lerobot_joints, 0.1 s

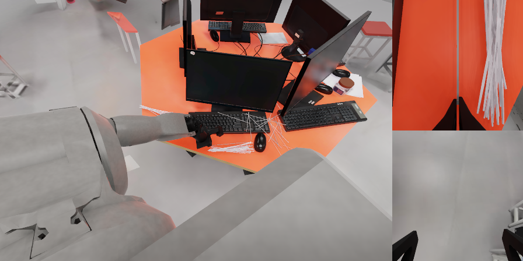R joints 6 -8 -1 97 0 -41 0, 594 -289 151, 78 -8 -63, 0 -99 13, 89. L joints -21 48 -8 -88 23 30 23, 398 455 14, 41 -21 -89, -45 -89 0, 3. Torso joints -158. Base. Head 58 58. Camera 80 82 875, 30 47 -83, 84 -54 0
{"right_j1.pos": 5.8, "right_j2.pos": -7.9, "right_j3.pos": -0.6, "right_j4.pos": 97.5, "right_j5.pos": -0.4, "right_j6.pos": -40.8, "right_j7.pos": -0.1, "right_grip.pos": 99, "left_j1.pos": -21.4, "left_j2.pos": 47.7, "left_j3.pos": -7.9, "left_j4.pos": -87.9, "left_j5.pos": 22.7, "left_j6.pos": 30.1, "left_j7.pos": 22.8, "left_grip.pos": 3, "t1.pos": -158.1, "forward.pos": 0.0, "left.pos": 0.0, "turn_left.pos": 0.0, "pan.pos": 58.4, "tilt.pos": 57.5}

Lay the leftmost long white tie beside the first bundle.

{"right_j1.pos": 5.8, "right_j2.pos": -7.9, "right_j3.pos": -0.6, "right_j4.pos": 97.5, "right_j5.pos": -0.4, "right_j6.pos": -40.8, "right_j7.pos": -0.1, "right_grip.pos": 99, "left_j1.pos": -21.4, "left_j2.pos": 47.7, "left_j3.pos": -7.9, "left_j4.pos": -87.9, "left_j5.pos": 22.7, "left_j6.pos": 30.1, "left_j7.pos": 22.8, "left_grip.pos": 21, "t1.pos": -158.1, "forward.pos": 0.0, "left.pos": 0.0, "turn_left.pos": 0.0, "pan.pos": 58.4, "tilt.pos": 57.5}
